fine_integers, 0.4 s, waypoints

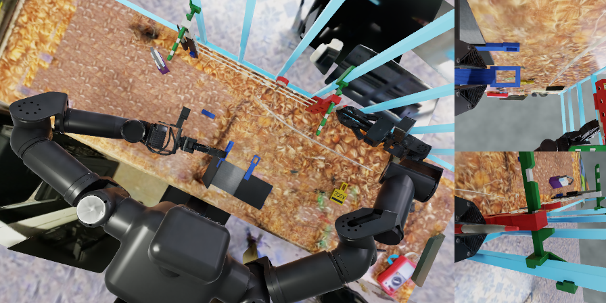R 610 -247 215, 16 85 -50, 98 -18 0, 11. L 263 34 128, 23 -94 -27, 1 -28 96, 22. Camera 295 32 996, -1 -1 -100, 52 -86 0
61007,-24719,21510,-17474,-14578,-10145,1099,26288,3389,12757,18422,1721,2043,2193

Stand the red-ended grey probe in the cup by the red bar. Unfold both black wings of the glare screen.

61001,-24711,21085,-17484,-14587,-10151,0,26301,3390,12763,18427,1711,2050,1548
